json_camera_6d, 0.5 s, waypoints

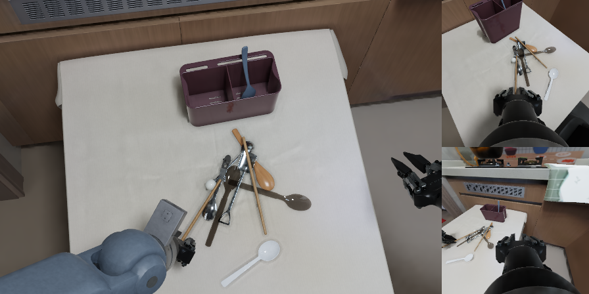R 312 21 1035, -33 -43 84, 90 -40 16, 22. L -69 174 1150, 20 3 98, 86 48 -19, 23. Camera 1154, 0 -35 -94
{"right": {"position": [0.312, 0.021, 1.035], "rotation": [-0.269, -0.811, -0.519, 0.904, -0.399, 0.155], "gripper": 0.022}, "left": {"position": [-0.069, 0.174, 1.150], "rotation": [0.472, -0.879, -0.071, 0.859, 0.476, -0.186], "gripper": 0.023}}

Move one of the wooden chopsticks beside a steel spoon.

{"right": {"position": [0.312, 0.021, 1.035], "rotation": [-0.268, -0.811, -0.519, 0.904, -0.399, 0.156], "gripper": 0.022}, "left": {"position": [-0.069, 0.172, 1.152], "rotation": [0.477, -0.876, -0.073, 0.857, 0.482, -0.183], "gripper": 0.022}}
